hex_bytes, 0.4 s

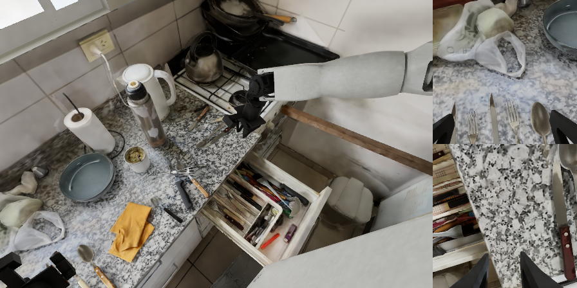R 94 647 463, -22 96 -16, -53 2 85, 30. L -429 588 20, -61 60 52, 72 14 68, 89. Base. Head -43 58. Camera 745, 0 84 54, 100 0 0

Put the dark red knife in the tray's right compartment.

632CB868881C7C25E3A83800800800800800800036800800800800800
